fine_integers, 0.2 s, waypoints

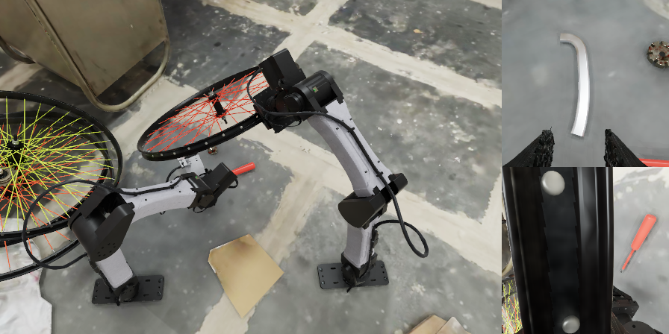R 357 -83 331, 48 33 -81, -65 -49 -58, 25. L 323 132 71, 70 30 -65, 40 -92 1, 35. Camera -158 -33 959, 50 -2 -87, -6 -100 -2
35691,-8332,33060,-22935,11545,-3989,2483,32288,13201,7121,-26565,-5638,-12208,3507

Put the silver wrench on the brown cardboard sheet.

36317,-7672,35899,-22094,11175,-4334,1900,33350,13672,6638,-26353,-5392,-12165,3424
